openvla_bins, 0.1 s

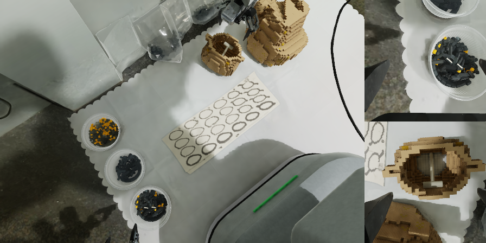R 173 -311 687, -3 28 96, -78 -61 15, 99. L -184 337 608, -4 -40 92, 84 -51 -19, 101. Camera 790, 0 -23 -97

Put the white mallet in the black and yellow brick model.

128 129 129 128 128 127 255 128 128 128 128 128 128 255
